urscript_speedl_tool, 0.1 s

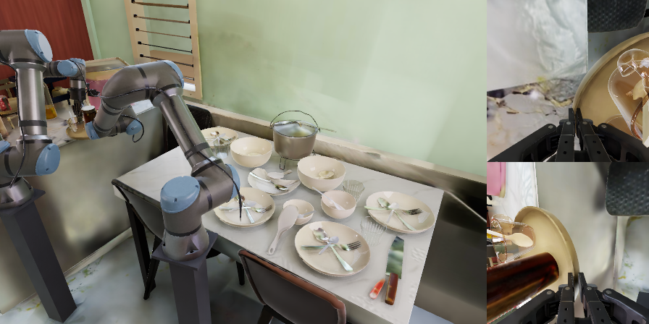R -705 674 1467, -56 74 37, 62 67 -41, 10. L -885 667 1608, -4 95 -30, 76 -17 -63, 5. Camera 769, 0 50 87, 100 0 0

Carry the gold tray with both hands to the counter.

speedl(in_tool([-0.005, -0.048, 0.043, 0.00, 0.00, 0.00]), a=5) # right
rq_move(255) # right
speedl(in_tool([-0.008, -0.058, -0.009, 0.02, -0.01, 0.03]), a=5) # left
rq_move(255) # left
